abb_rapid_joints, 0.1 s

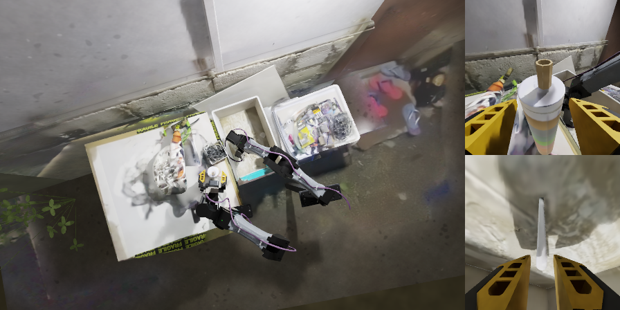R joints 45 159 107 -35 16 -105, 371 73 -164, 22 -16 -96, 52 85 -2, 27. L joints 52 27 5 5 66 18, 224 270 177, 96 -26 -13, -26 -96 -2, 71. Camera 227 183 1367, 5 -1 -100, -20 -98 0
T_ROB_R: MoveAbsJ [44.5,159.4,107.1,-34.8,15.6,-104.6], vmax, fine, tool0;
T_ROB_R: g_MoveTo 27.5;
T_ROB_L: MoveAbsJ [51.9,27.4,4.8,4.7,65.9,17.5], vmax, fine, tool0;
T_ROB_L: g_MoveTo 71.4;

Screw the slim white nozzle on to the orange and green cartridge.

T_ROB_R: MoveAbsJ [44.1,161.0,108.2,-34.5,15.6,-103.5], vmax, fine, tool0;
T_ROB_R: g_MoveTo 26.5;
T_ROB_L: MoveAbsJ [51.4,27.7,4.8,5.1,64.5,16.7], vmax, fine, tool0;
T_ROB_L: g_MoveTo 70.2;
